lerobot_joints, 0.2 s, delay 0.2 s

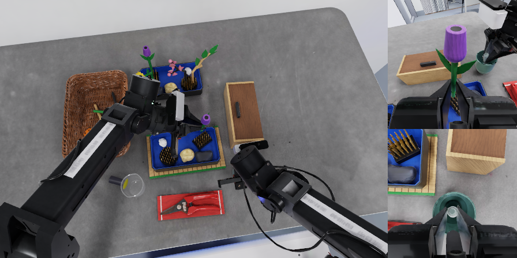R joints 33 86 49 -33 12 28, 279 -158 63, 40 1 -92, 5 -100 1, 14. L joints -27 123 100 -32 52 59, 393 -53 145, -6 -86 -51, -98 15 -13, 7. Camera 161 0 743, 36 -5 -93, -13 -99 0
{"right_j1.pos": 33.4, "right_j2.pos": 85.6, "right_j3.pos": 49.2, "right_j4.pos": -33.3, "right_j5.pos": 11.9, "right_j6.pos": 27.9, "right_grip.pos": 16, "left_j1.pos": -27.2, "left_j2.pos": 123.1, "left_j3.pos": 99.7, "left_j4.pos": -32.3, "left_j5.pos": 51.7, "left_j6.pos": 59.3, "left_grip.pos": 8}

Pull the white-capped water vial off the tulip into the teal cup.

{"right_j1.pos": 33.5, "right_j2.pos": 86.4, "right_j3.pos": 47.2, "right_j4.pos": -29.4, "right_j5.pos": 13.5, "right_j6.pos": 28.7, "right_grip.pos": 0, "left_j1.pos": -27.2, "left_j2.pos": 132.9, "left_j3.pos": 111.1, "left_j4.pos": -39.8, "left_j5.pos": 53.2, "left_j6.pos": 58.2, "left_grip.pos": 0}
